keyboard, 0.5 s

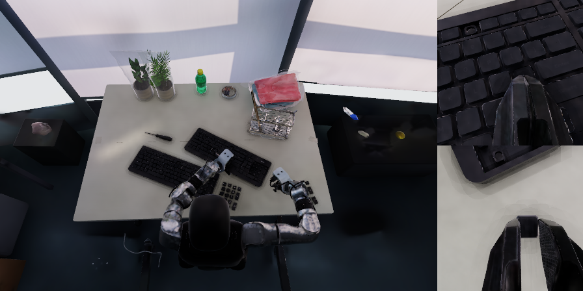R 278 1082 361, -32 86 40, 79 1 61, 14. L 73 1107 500, 59 58 56, 68 2 -73, 0. Camera 1129, 1 89 46, 100 -1 0

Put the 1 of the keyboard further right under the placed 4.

R> d51 f2 s37 k1 e10 x14
